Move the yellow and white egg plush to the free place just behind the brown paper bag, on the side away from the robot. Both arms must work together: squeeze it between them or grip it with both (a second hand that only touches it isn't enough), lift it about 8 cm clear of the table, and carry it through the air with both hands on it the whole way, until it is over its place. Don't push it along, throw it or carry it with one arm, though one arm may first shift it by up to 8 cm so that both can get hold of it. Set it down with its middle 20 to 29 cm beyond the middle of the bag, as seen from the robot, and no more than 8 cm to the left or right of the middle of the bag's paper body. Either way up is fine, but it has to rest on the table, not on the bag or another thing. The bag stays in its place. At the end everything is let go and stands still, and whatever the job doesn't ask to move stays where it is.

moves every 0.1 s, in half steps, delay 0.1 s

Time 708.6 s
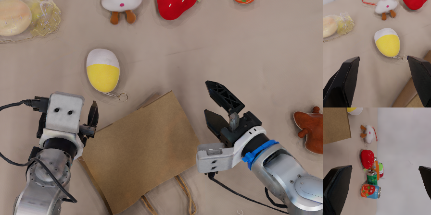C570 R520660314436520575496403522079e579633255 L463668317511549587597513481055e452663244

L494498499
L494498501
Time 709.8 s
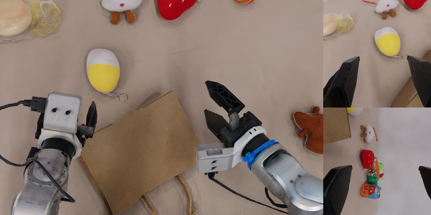C570 R520660314437520575496403522079e579633255 L462668317511549587598512481055e452663244

hold
hold
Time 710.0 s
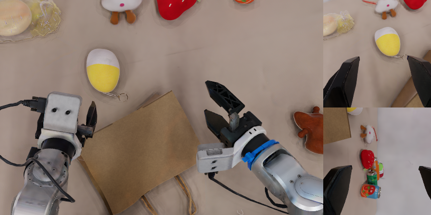C570 R520660314437520575496403522079e579633255 L462668317511549587598512481055e452663244

hold
hold
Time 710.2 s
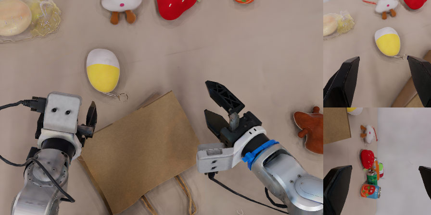C570 R520660314437520575496403522079e579633255 L462667317511549587598512481055e452663244

hold
hold
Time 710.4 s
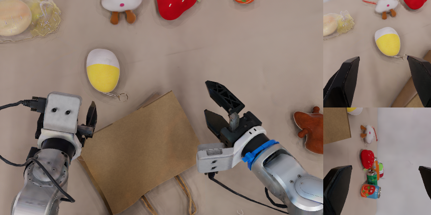C570 R520660314437520575496403522079e579633255 L462667317511549587598512481055e452663244

done
